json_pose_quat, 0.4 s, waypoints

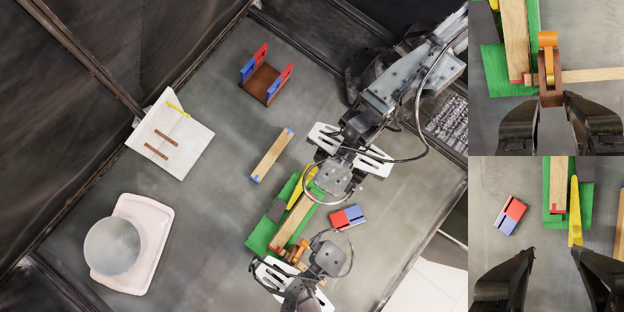R -13 -155 147, -23 29 -93, 97 10 -20, 39. L -69 57 92, 3 -24 -97, -100 -2 -2, 24. Camera 97 35 766, 12 -14 -98, -77 -64 0
{"right": {"position": [-0.013, -0.155, 0.147], "rotation": [0.185, -0.668, -0.720, -0.031], "gripper": 0.039}, "left": {"position": [-0.069, 0.057, 0.092], "rotation": [0.076, 0.710, -0.694, 0.092], "gripper": 0.024}}

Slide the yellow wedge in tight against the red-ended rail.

{"right": {"position": [0.003, -0.206, 0.131], "rotation": [0.291, -0.650, -0.702, -0.031], "gripper": 0.000}, "left": {"position": [-0.069, 0.051, 0.094], "rotation": [0.082, 0.708, -0.695, 0.090], "gripper": 0.000}}
